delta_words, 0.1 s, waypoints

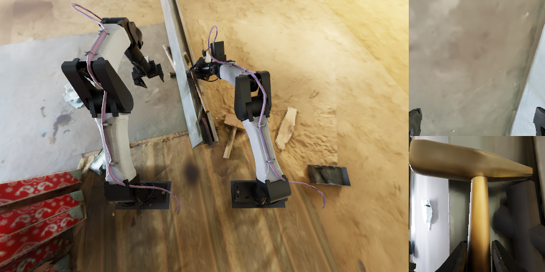R -54 532 562, -77 49 41, 57 82 9, 19. L -249 508 452, 11 99 3, 94 -12 33, 88. Camera 655, 2 95 31, 100 -2 0

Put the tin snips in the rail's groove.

R right 2 up 18 away 24 tipaway 8 cw 3 tipright 1 close 19 L up 3 away 2 tipaway 1 tipleft 1 open 1
